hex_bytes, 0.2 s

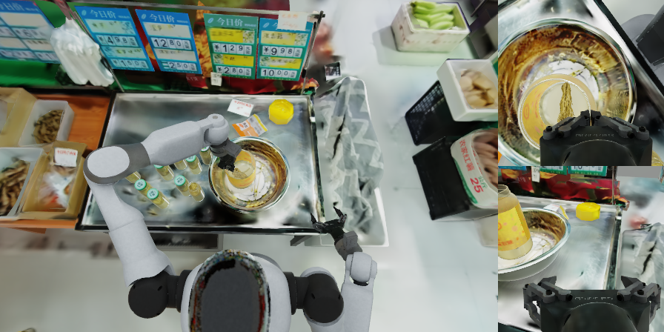R 316 1105 259, -21 55 81, 97 0 25, 102. L -69 1061 418, 17 98 -11, -56 0 -83, 3. Camera 1297, 0 92 38, 100 0 0

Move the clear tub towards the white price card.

80080080080080080000081380579C7F5804800FFF
